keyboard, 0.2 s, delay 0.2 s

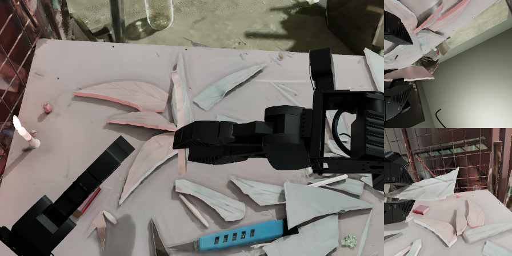R -8 628 274, -92 37 10, 36 93 -10, 27. L -103 625 262, 58 18 79, 38 -92 -7, 75. Camera 777, 0 90 43, 100 0 0

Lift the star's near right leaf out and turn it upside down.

R> a4 r4 s1 k1 e2 j3 x7 L> d3 r2 w2 k1 l3 x10
